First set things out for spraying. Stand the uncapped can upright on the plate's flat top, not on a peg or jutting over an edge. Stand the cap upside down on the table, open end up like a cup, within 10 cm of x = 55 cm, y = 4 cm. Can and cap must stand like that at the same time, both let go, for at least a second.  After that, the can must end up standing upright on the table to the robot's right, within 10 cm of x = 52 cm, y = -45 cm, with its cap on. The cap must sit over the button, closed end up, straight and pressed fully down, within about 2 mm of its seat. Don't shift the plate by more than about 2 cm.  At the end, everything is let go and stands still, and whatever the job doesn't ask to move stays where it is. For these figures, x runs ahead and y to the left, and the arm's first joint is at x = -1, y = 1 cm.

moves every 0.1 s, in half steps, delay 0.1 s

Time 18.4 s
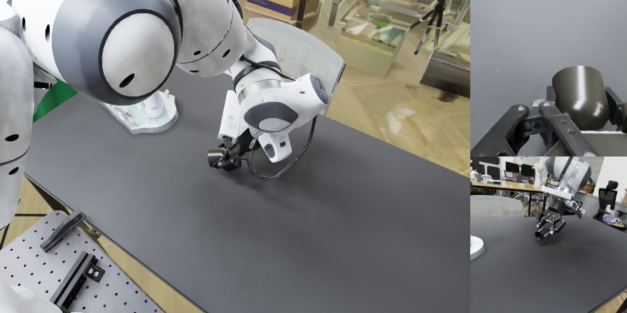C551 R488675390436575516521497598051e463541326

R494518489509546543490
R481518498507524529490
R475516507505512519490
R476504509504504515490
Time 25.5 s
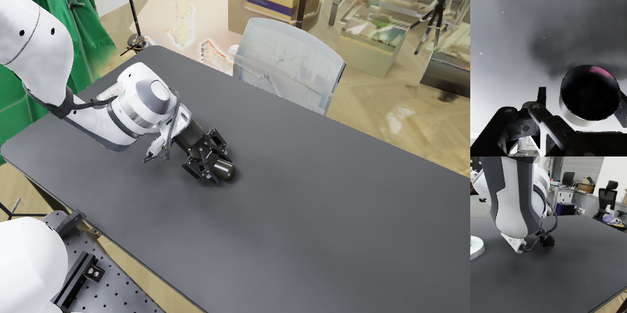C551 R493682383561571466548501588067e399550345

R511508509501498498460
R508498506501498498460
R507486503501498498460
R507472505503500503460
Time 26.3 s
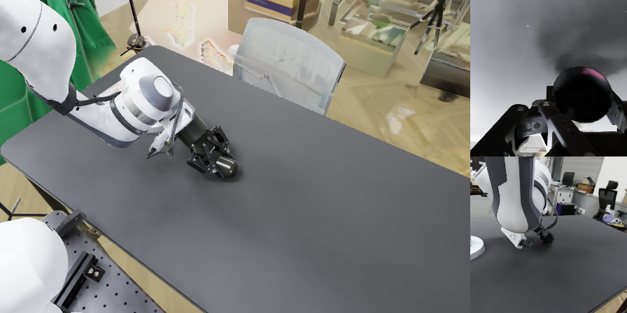C551 R495679386560574469547499588052e403547344

R480446491538516569490
R471460492549518583490
R466466494557518590490
R466470498563518591490
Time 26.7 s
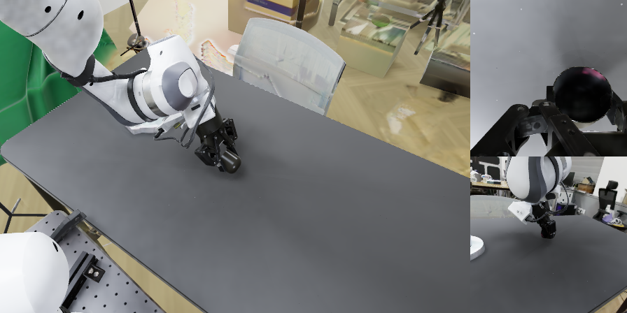C551 R496675387532592479555500583052e420534336

R468470499566518588490
R469472502569518582490
R466478503568516578490
R462488503565514572490
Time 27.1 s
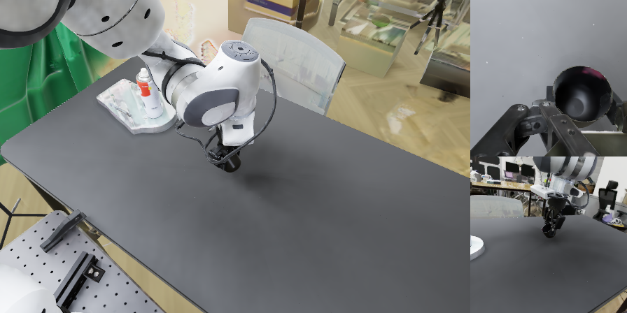C551 R495672387487599511565500576052e443526322

R461494509561512566490
R466506518552510556490
R473520523545508546490
R476536525533504534490
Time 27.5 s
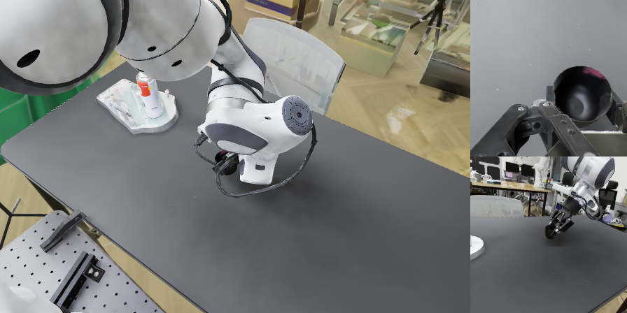C551 R493671385461583540571500570052e455527315

R478548525524502526490
R481548524514500517490
R482544525510500511490
R484530521508500508490
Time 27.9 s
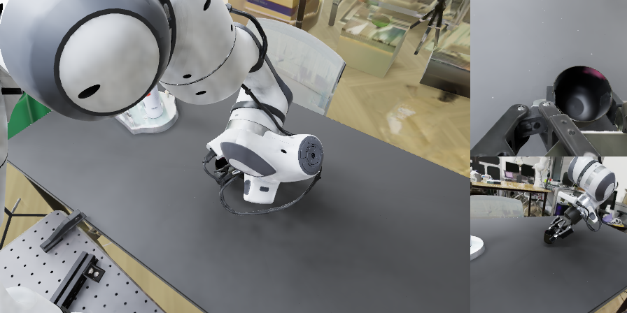C551 R492678386454574549573500569052e463533316

R485520520506500507490
R486512516504500506490
R488508512504500506490
R487508510504500506490
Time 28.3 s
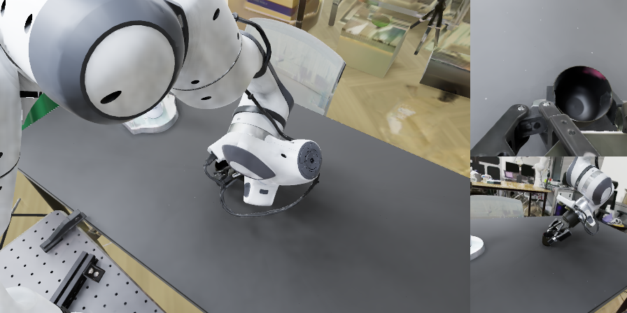C551 R491680387453573550573500569052e465535318

R485508509504500506490
R485508509504500506490
R485508509504500506490
R486508507502500505537
R489508504501500503537
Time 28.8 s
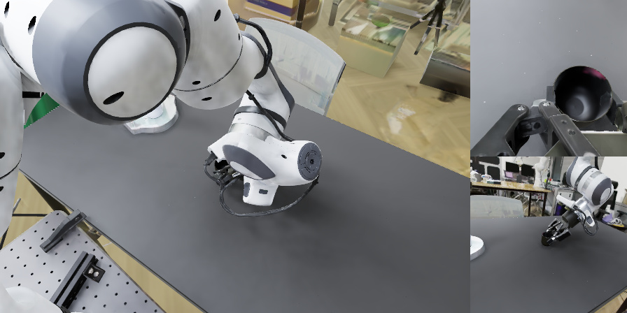C551 R491680388452572551573500569052e465536318

R495504498501500503537
R502494495502500501529
R511480490505502504521
R518468484509504508512
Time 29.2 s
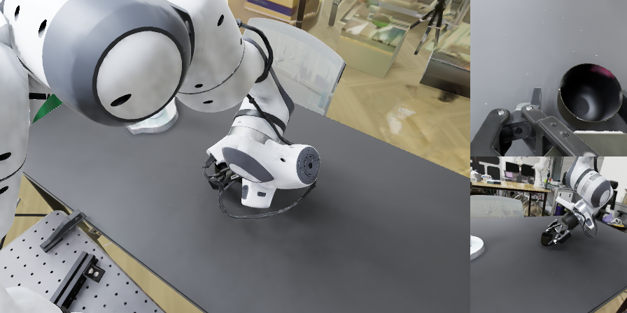C551 R490682388451571551573501569081e466537319

R526460474519508517500
R530454467527512523500
R530458467535516529500
R527466468541518531500
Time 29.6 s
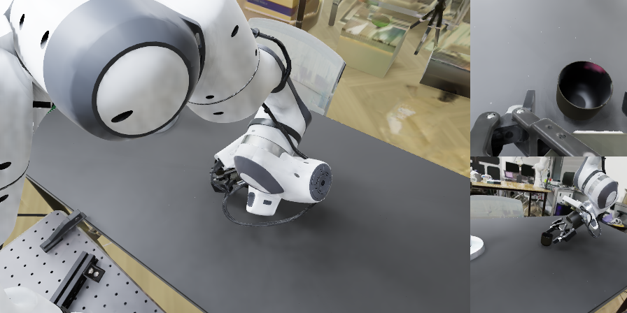C551 R492678386448563557574501567088e468537316

R519478476539516530500
R514488482534514526500
R510492493526510520500
R504494500518506514500e533528480
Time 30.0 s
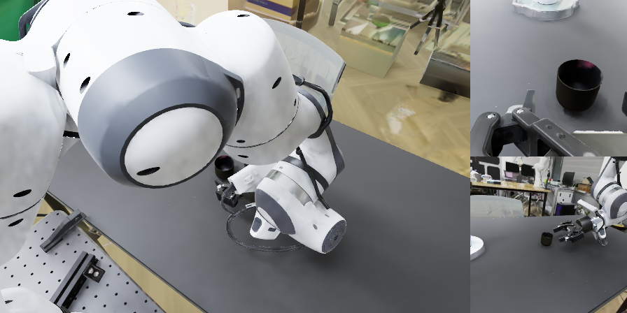C551 R495674380446542573580500560088e477541309

R502492505509502508500e520514485
R501490507505500504500
R500488504
R499488502
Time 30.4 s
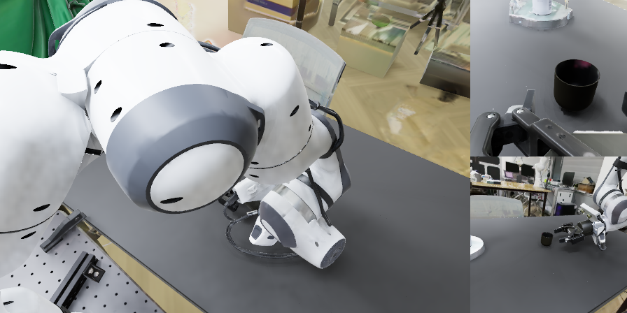C551 R496675380446533577582500557088e482546307

R497488501
R499490497
R497492497
R498494495
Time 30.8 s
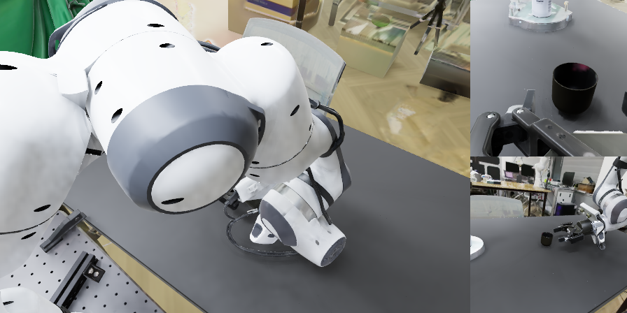C551 R496674381446532577582500558088e482546307

R498494495
R497494497
R497494497
R496494498
R496496498
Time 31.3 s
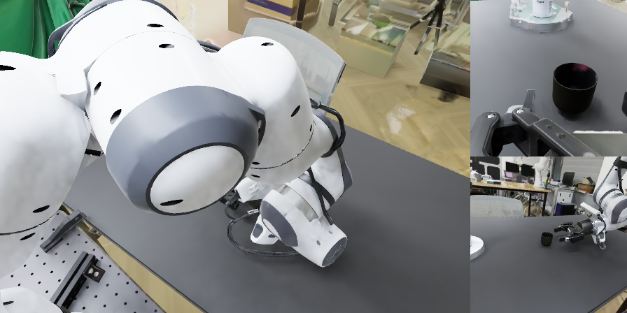C551 R496674381445532577582500558088e482545307

hold
R496500498
R496502498
hold
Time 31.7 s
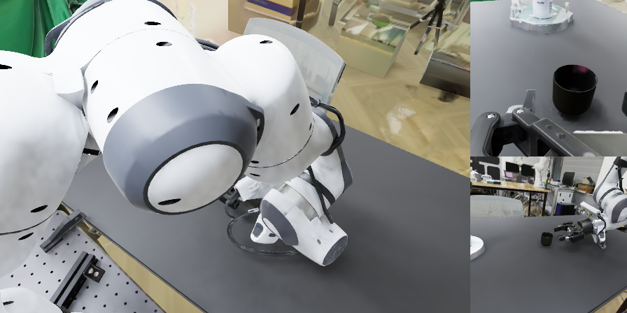C551 R496673381445532577581501558088e481545307

hold
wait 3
R498506505
R495510511
R485518524
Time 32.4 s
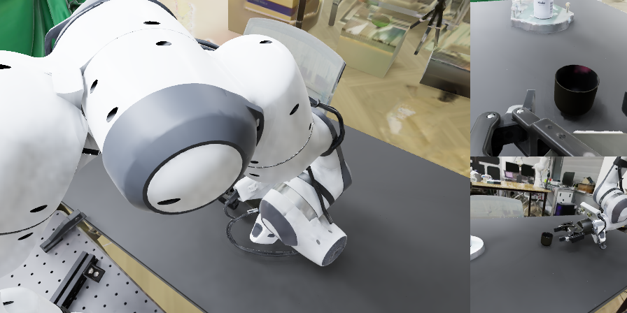C551 R495673381445532577581501558088e481545307

R479528537
R475536546
R476544550
R482544542
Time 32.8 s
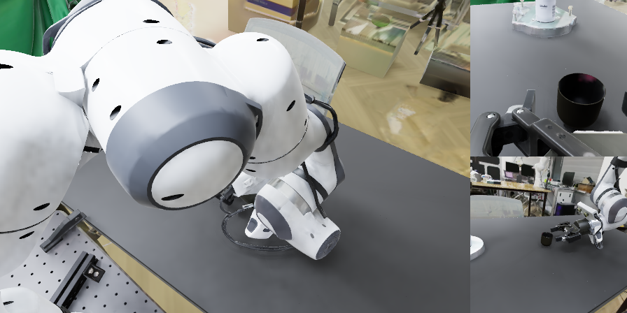C551 R492673384444531576581501559088e481545308

R490540533
R501534522
R509528515500504496500
R512526512502504496500
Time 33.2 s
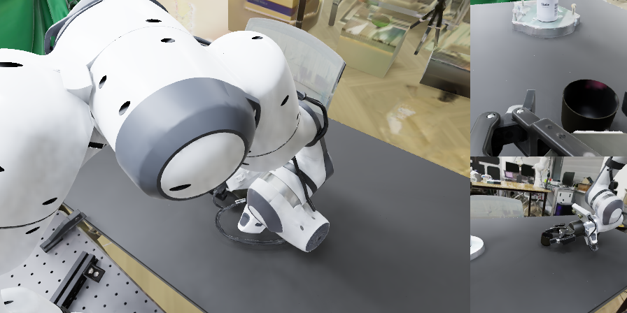C551 R488675388443532576581503559088e481546310

R512526512502504496500
R512526512502504496460
R512524512502504495460
R510524511500502496460
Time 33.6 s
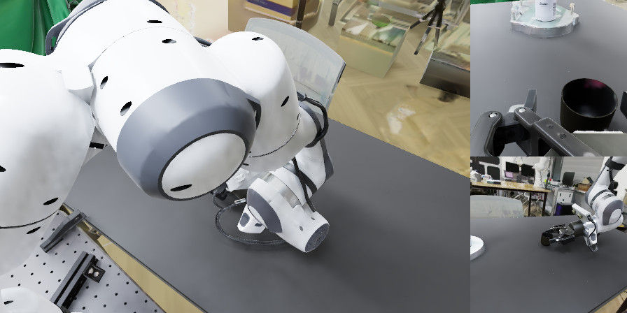C551 R489676388444532577581502558081e481547310

R507518510500500496460
R503510508501500498460
R500502504501500498460
R500500500500500500460
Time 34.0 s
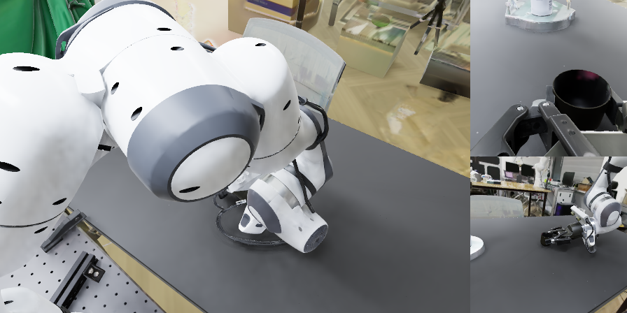C551 R490679390445532577582500558052e482549311

R499500497500500500460
R499500497500500500460
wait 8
R499488497
R499478497
R499450497
R499420497
R489380504508494491490
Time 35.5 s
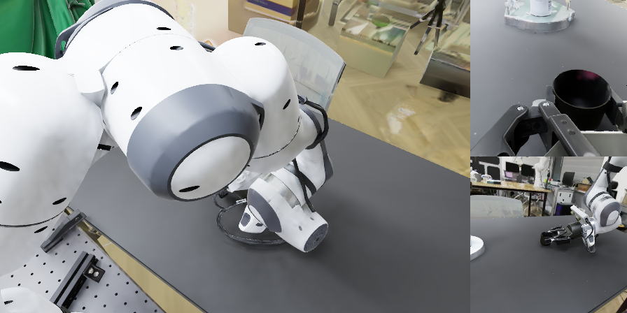C551 R490678390445532577582500558052e482549311

R480350511516488483490
R458336525533476469490
R440334533546466455490
R420352544567456436490
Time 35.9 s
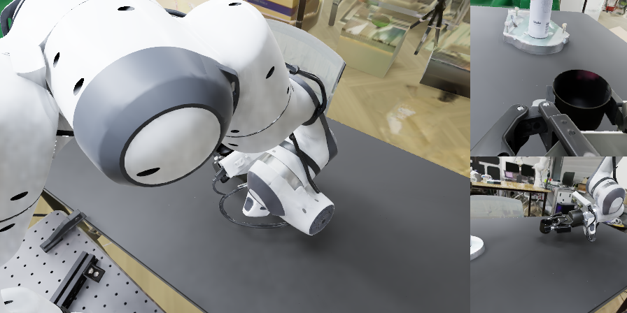C551 R490661394445530578577484561052e475539309

R407370553582450422490
R399386561594448415490
R399396567605448410490
R403402573613452412490
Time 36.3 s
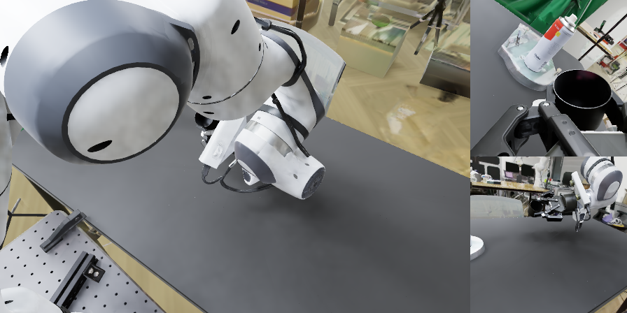C551 R480646402438524575551440562052e468532307

R407404577619454412490
R412412582626460416490
R415420585633464421490
R415436589641472427490
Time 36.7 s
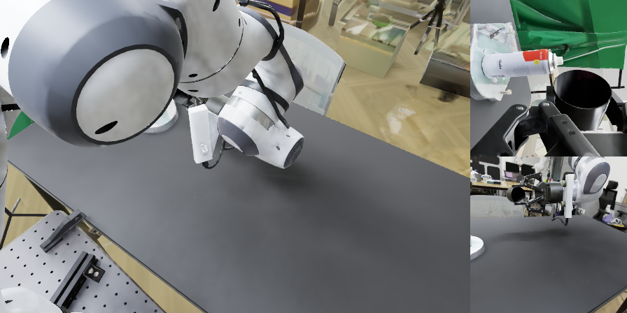C551 R463633416428512568494401512052e466531311

R419450589643478434490
R444468567609484456490
R446476568613492462490
R444476574624496461490
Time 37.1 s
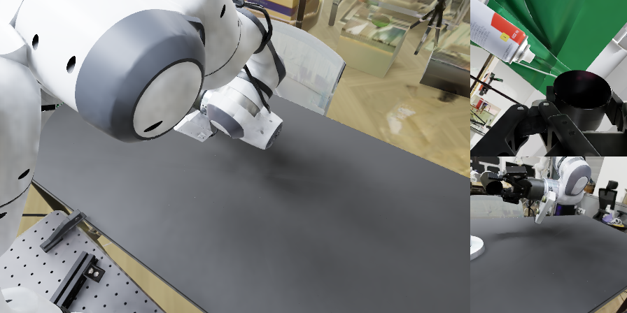C551 R450627427421497562465420451052e469538317

R439480580628502462490
R433488582624504467490
R441500575602506477490
R452506564585506485490
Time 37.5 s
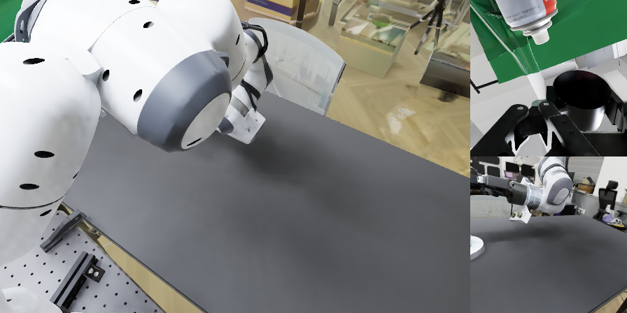C551 R441626436419482556453463420052e473548323

R469510545558506493490
R482510531538504497490
R494502519524500500490
R501494512516498503490
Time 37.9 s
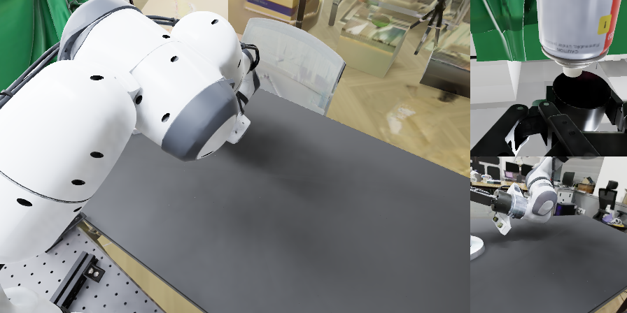C551 R433632444419471551448495415052e475562331

R504484506512498503490
R504480502510496502490
R501478498508496501490
R501478498508496501490
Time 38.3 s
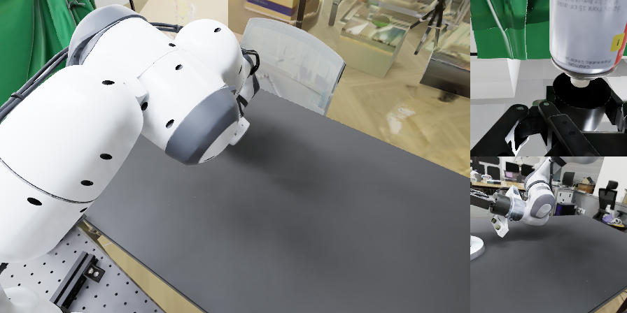C551 R433633445420470551447497415052e475564332

R499478497508496501490
R499480497507496503490
R499484497505496502490
R499490497
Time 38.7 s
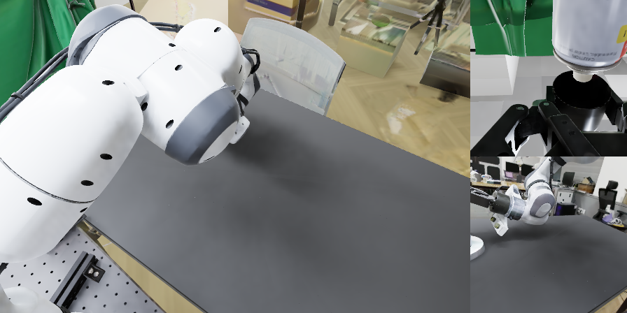C551 R433631445420468550447498415052e475564332

R499496497
hold
R499502497
hold
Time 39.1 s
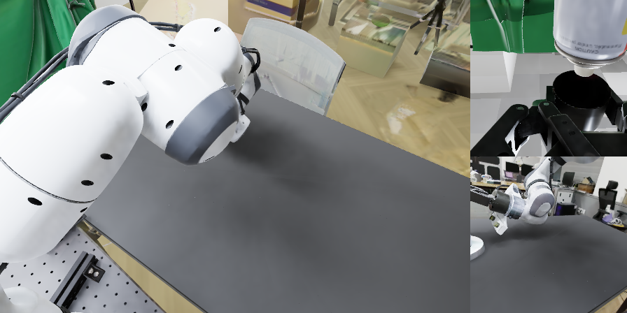C551 R433630445419467549448499415052e475565332

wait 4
R501504498
R503510499
R503524497
R505536498
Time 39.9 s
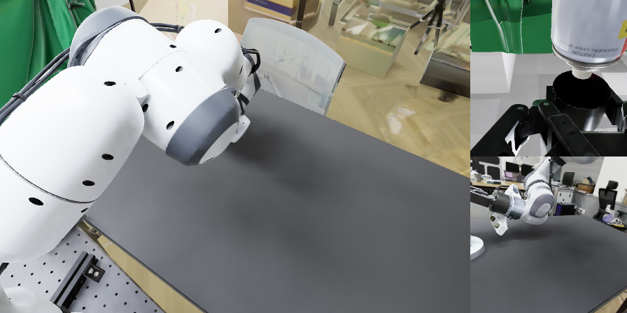C551 R433631445419467549449499414052e476565332

R505542498
R507546499
R504538500
R504528500
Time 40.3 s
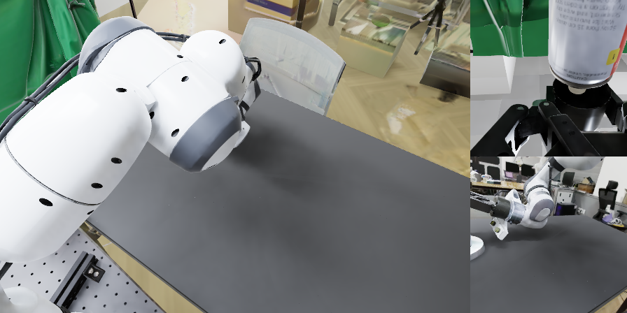C551 R433636445419467549449498414052e476569333

R502520501
R502514501
R500516500
R501518498
